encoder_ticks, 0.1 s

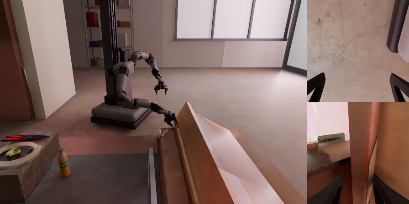R joints -14 38 -27 -94 -53 2 -45, 559 -192 136, 53 18 -83, 78 28 56, 41. L joints -55 74 -74 -141 -6 58 -58, 307 190 275, 0 1 -100, -100 -2 0, 89. Camera 917 -1715 915, -32 88 -34, 94 34 0
1892,2481,1746,977,1450,2070,1534,41,1427,2892,1209,443,1982,2705,1392,89

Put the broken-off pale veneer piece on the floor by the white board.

1899,2496,1741,959,1461,2076,1515,40,1427,2892,1209,443,1982,2705,1392,90
